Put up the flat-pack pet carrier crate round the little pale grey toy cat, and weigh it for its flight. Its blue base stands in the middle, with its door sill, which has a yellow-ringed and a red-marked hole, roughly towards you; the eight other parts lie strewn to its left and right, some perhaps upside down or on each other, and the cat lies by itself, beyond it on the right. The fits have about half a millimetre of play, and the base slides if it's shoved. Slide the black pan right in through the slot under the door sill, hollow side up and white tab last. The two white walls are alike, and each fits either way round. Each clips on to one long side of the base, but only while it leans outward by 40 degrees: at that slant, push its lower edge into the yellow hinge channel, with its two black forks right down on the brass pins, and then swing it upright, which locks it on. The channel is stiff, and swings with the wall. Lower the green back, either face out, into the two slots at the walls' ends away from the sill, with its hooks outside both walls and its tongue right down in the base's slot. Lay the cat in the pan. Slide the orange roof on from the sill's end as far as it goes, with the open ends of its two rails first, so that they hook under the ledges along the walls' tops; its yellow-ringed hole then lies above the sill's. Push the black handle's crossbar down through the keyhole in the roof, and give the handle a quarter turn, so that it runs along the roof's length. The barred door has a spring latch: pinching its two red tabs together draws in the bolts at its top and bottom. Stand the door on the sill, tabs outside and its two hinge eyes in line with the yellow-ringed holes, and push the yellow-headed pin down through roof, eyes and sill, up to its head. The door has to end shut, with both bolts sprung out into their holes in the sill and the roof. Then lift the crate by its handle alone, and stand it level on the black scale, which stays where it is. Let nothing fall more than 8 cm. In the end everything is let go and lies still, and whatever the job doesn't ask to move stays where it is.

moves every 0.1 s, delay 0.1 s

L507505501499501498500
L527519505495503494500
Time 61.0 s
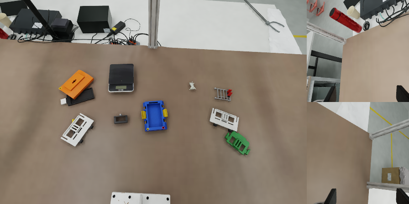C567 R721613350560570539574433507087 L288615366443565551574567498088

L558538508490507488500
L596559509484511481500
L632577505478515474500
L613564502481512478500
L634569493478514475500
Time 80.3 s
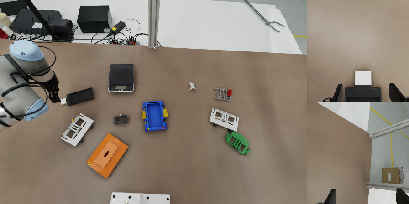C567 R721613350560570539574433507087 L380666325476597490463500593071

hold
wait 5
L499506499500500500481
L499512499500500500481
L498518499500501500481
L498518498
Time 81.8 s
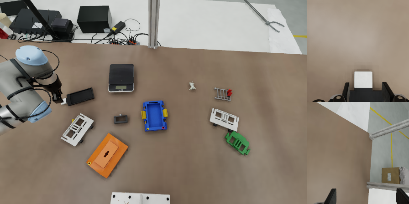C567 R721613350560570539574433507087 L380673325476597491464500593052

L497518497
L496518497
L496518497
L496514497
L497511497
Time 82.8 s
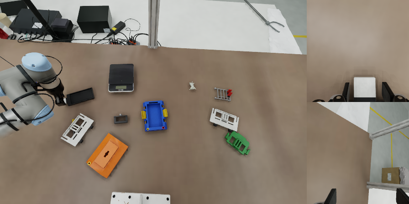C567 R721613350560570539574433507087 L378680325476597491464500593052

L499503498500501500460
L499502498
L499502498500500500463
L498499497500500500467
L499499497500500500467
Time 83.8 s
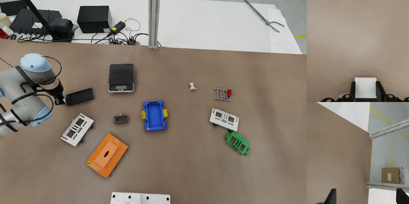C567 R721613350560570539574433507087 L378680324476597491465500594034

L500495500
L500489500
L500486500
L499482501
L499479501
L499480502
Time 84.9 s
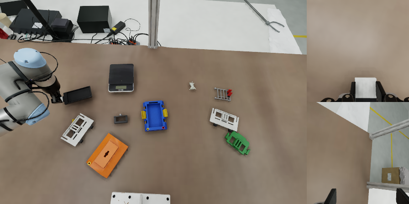C567 R721613350560570539574433507087 L378673323476597491465500594034

L499499501
L499499502
L499499502
L499499502
L499499502
L499499502
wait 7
R491504503499497501500
R465514512497488502500
R425529523494475505500
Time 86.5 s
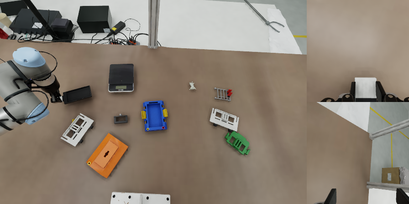C567 R721613350559570540574433508087 L378672324476597491465500594034

R375546531491459508500
R387539527492464507500
R347550523490451509500
R381538514492462507500
R339548504491448509500
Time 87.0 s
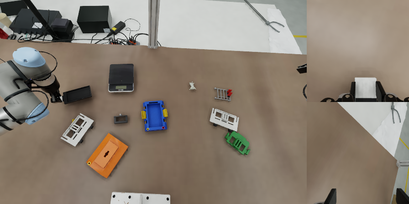C567 R691625357539577551570440538087 L378672324476597491465500594034

R373536500493459507500
R328545483492444510500
R365534483494456508500
R398524484496467506500
R363529464496454508500
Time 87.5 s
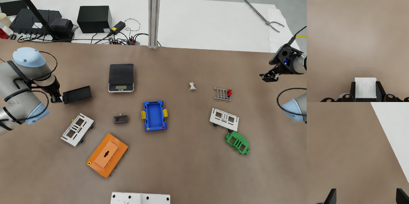C567 R647638356505584555547450572087 L378672324476597491465500594034

R393522469497463506500
R345529440497445510500
R377521448498456508500
R407515458499466507500
R383515433500455510500
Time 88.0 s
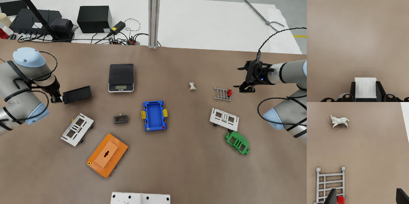C567 R610646345475585547514455588087 L378672324476597491465500594034

R410510446500465508500
R379511415501450512500
R406507430501461510500
R392504408502452513500
R420502428502464510500
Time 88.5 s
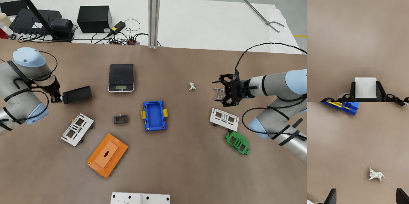C567 R580649325450581531480455587087 L378672324476597491465500594034

R416499415503459512500
R424497414504461513500
R437496424504466511500
R456496444503476509500
R473496465502485506500
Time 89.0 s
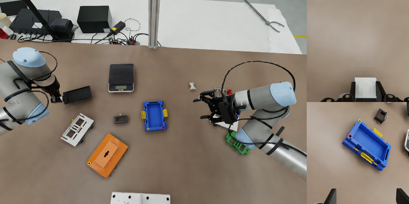C567 R556650301433573509454449572087 L378673324476597491465500594034

R485497482501492503500
R492498491500496502500
R496499496
R497499498
hold
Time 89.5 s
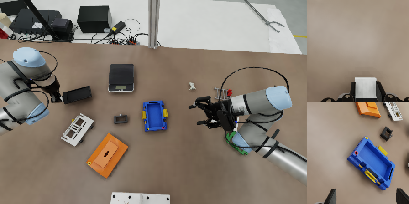C567 R551649294429571503449446567087 L378673324476597491465500594034

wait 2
L505499498
L519497491499497501490
L541493481499495501490
L567488468498491501490
L591482453498488501490
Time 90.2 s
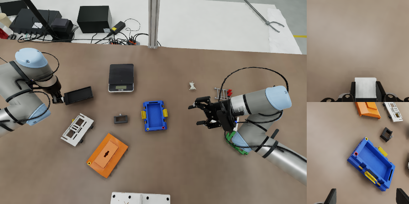C567 R550649294429571503449446567087 L382672322476596490463500593034

L610475435497484502490
L590478445498487501490
L598471431497485502490
L604464417497483503490
L583470431497486503490
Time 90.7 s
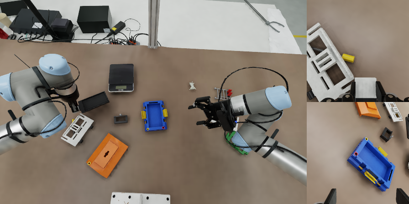C567 R550649294429571503449446567087 L409666306476596484450502587034

L590461415497484504490
L590453402496482504490
L571460419497485504490
L571452407497484504490
L567446399496483506490
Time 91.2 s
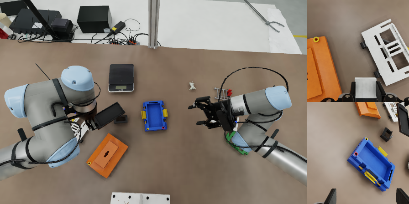C567 R550649294429571503449446567087 L436654280475594477436502577034

L551456418497486505490
L548450411497485505490
L541447410497485506490
L536444408497484506490
L529445412497485507490
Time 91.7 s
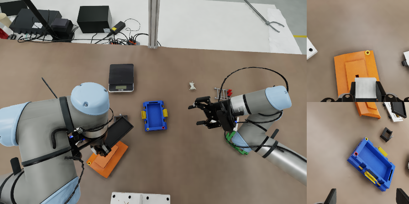C567 R550649294429571503449446567087 L452640254474592470424500565034

L521452425498487506490
L514463444498491505490
L508475464499494503490
L505485479499497501490
L503492489
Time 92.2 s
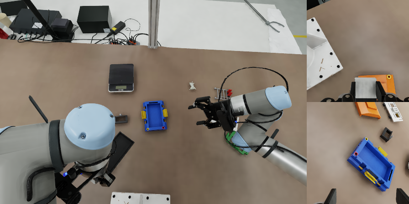C567 R550649294429571503449446567087 L458627233473589464417497556034

L502496494
L502498497
L501499498
L501499499
hold
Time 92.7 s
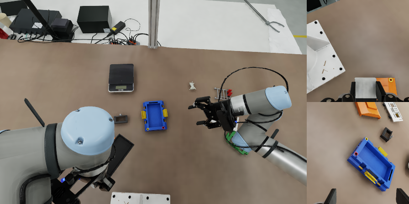C567 R550649294429571503449446567087 L459626231473589464416497555034

hold
L504502501501499500490
L514508503502496500490
L528518506504492500490
L545530510506487500490
L562542513508481499490
L576552514510476499490
L587561515511471498490
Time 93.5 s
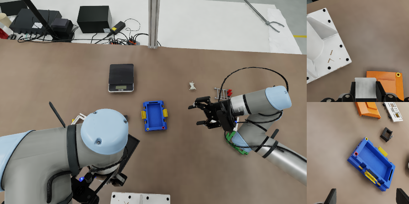C567 R550649294429571503449446567087 L468632233477591465411495546034

L593567514511468497490
L596571512510465497490
L596572509509464496490
L592571506507464496490
L585567503506465495490
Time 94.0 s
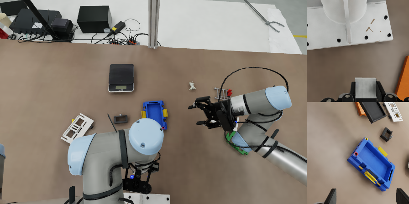C567 R550649294429571503449446567087 L496652237490595470401494513034

L576562501504467495490
L565554499503471496490
L552544499502476496490
L538532499501482497490
L524520499501488498490
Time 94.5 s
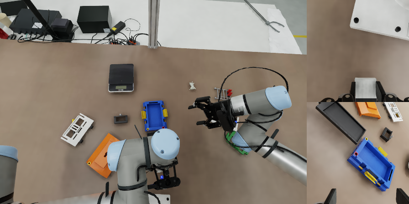C567 R550649294429571503449446567087 L518669238504596474402499481034

L514511499500493499490
L507506500500497499490
L504503500
L502501500
hold
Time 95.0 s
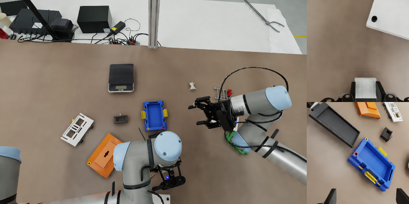C567 R550649294429571503449446567087 L522673237507596474404500473034

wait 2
L501503503501500501490
L502506505
L502510508
L502512509502500501490
L502510510
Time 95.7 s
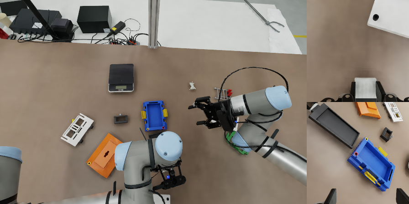C567 R550649294429571503449446567087 L523675238507597475404500473034

L501507511
L500504510
L500502510
L500502509
L500503508
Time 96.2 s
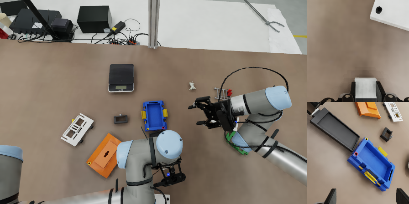C567 R550649294429571503449446567087 L523677240506597476404500473034

L500504507
L500504506
L500504506
L500505506
L501503506
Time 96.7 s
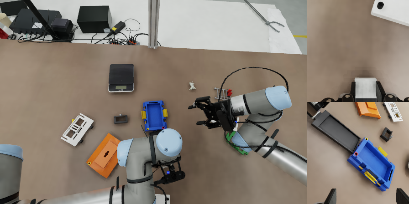C567 R550649294429571503449446567087 L523678242506597476404500473034

L503502506
L504501505
L506500505
L501500504500502500490
L497500504500504500490
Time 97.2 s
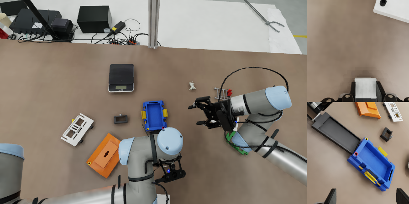C567 R550649294429571503449446567087 L524678243506597476404500473034

L495500504500504500490
L492500503500506500490
L491500503500506500490
L490500503500506500490
L490500503500506500490
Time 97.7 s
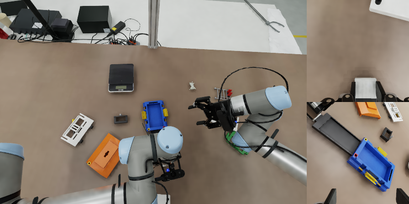C567 R550649294429571503449446567087 L523678243506597476402500478034

L490500503500506500490
L490501503500505500490
L491501503500504501490
L491501503501504501490
L492501503501504501490
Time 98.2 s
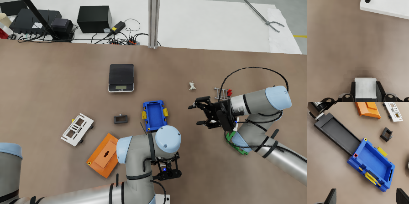C567 R550649294429571503449446567087 L521678243504597475401500484034

L492501503501504500490
L492501503500504500490
L493501502500503500490
L494500502
L495500503
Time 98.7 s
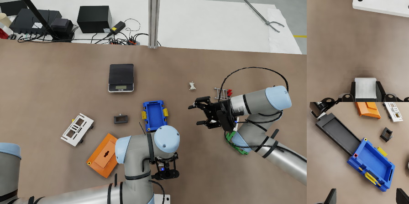C567 R550649294429571503449446567087 L519678244503597475401500488034

L495500504
L496501505
L496501506
L496501506
L496501506
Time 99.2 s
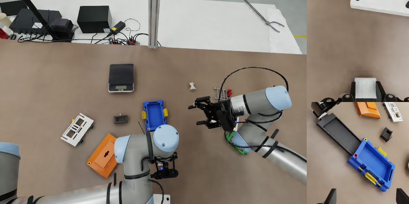C567 R550649294429571503449446567087 L518678244503597475401500489034

L496501506
L497502506
L497502506
L497502505
L497501504
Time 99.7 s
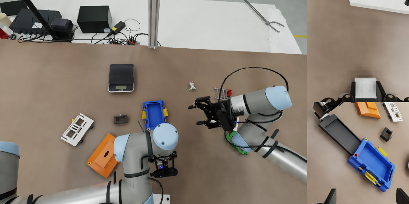C567 R550649294429571503449446567087 L518678245503597475401500489034

L498501504
L498501503
L498501503
L498501502
L498501502
L498501502
L498501502
L498501502
L498501501
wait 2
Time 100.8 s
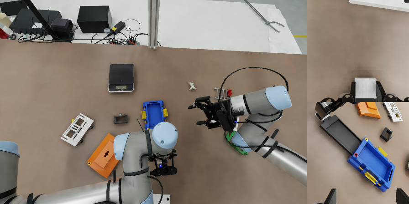C567 R550649294429571503449446567087 L517678246503597475401500489034

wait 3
L500500506
L499500512
L499500512
L500500516
L501499519
L501499517
L501498519
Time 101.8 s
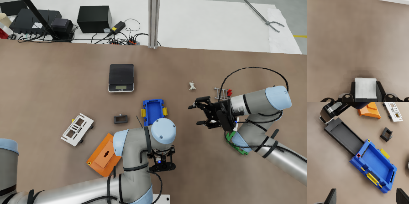C567 R550649294429571503449446567087 L516679250502597475401499489034

L501498520
L501498517
L501498519
L501498520
L501498517
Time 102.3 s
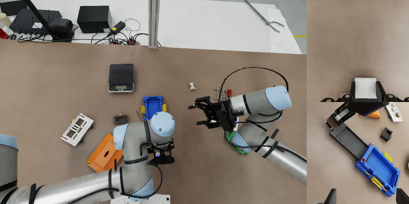C567 R550649294429571503449446567087 L515679255502597475401499488034

L501499519
L501499520
L501499517
L501498519
L501498520
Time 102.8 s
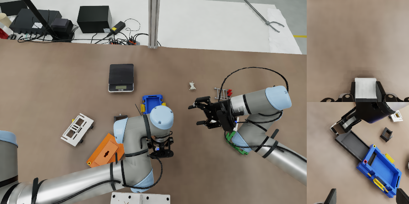C567 R550649294429571503449446567087 L515679261502597475401499488034

L501498517
L502498514500501499514
L502498510500501499511
L503500507508501500511
L503501506516500501511
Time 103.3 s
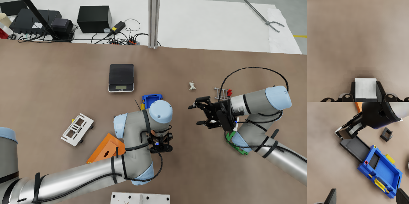C567 R550649294429571503449446567087 L514679265502597475401499489035

L503502505524500502508
L502504502528500502500
L501505502531499503500
L502504502532499503500
L502502504524499502500
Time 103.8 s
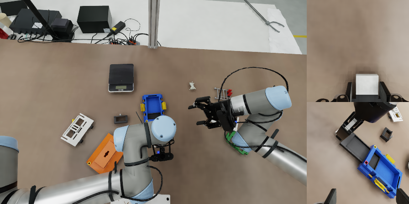C567 R550649294429571503449446567087 L514681267500600499401500489044

L501500505517500501500
L501499508509500500500
L500499511505500500500
L500499513
L500499515
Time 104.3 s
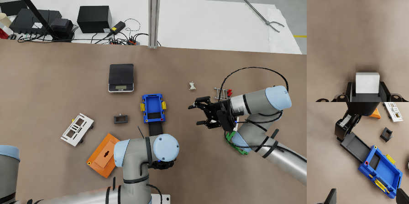C567 R550649294429571503449446567087 L514681269498599516401500488044

L499499517
L500498517
L502498514
L502498513
L502498512
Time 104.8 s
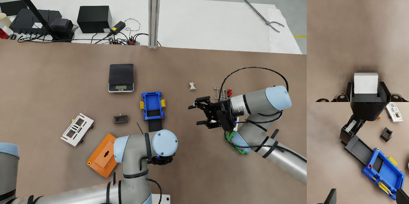C567 R550649294429571503449446567087 L513681274498599517401500488044

L502498511
L502498511
L502498511
L502498510
L502498509
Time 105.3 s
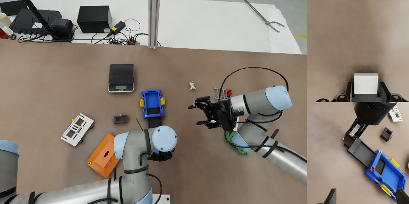C567 R550649294429571503449446567087 L513681277498599517401500488044

L502498509
L502497508
L502497508
L502497507
L502498506
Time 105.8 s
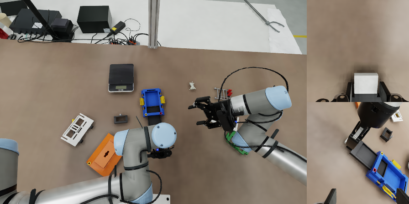C567 R550649294429571503449446567087 L513681279498599517401500488044

L502498506
L502498505
L503498505
L503498505
L503498505
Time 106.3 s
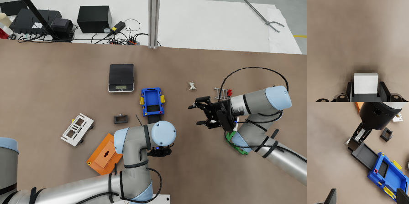C567 R550649294429571503449446567087 L513681280498599517401500488044

L503498505
L502498505
L502498505
L502498505
L502497505
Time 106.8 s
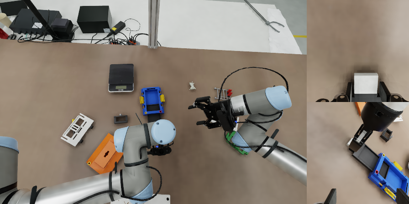C567 R550649294429571503449446567087 L512681282498599517401500488044

L503497504
L503497503
L503498502
L503498501
L503498501
L503498501
L503498501
L503498501
L503498501
L502498501
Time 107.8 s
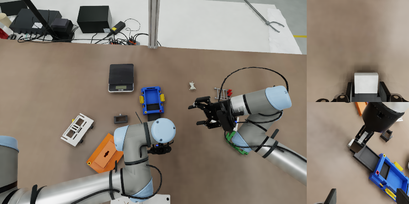C567 R550649294429571503449446567087 L513681283498599517401500488044

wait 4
L499500501
L499501502
L499501503
L498501504
L498501504
L498501505
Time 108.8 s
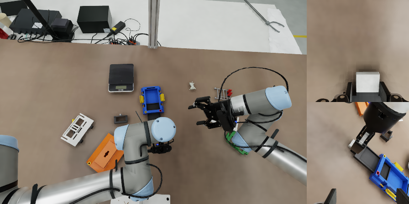C567 R550649294429571503449446567087 L513681284498599517401500488044

L498501505
L498501505
L498501505
L497502505
L497502505
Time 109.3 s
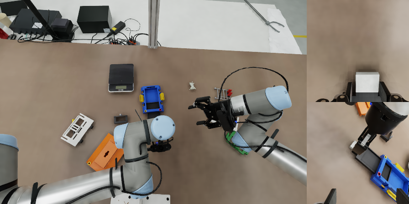C567 R550649294429571503449446567087 L512681285498599517401500488044

L497502505
L497501508
L497501512
L497501515
L498500517
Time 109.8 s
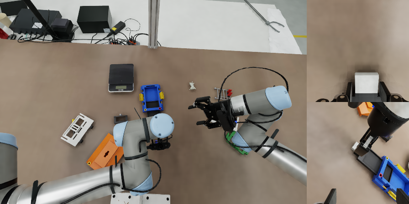C567 R550649294429571503449446567087 L512681287498599517401500488044

L498500518
L498500518
L497500518
L497501518
L497501518
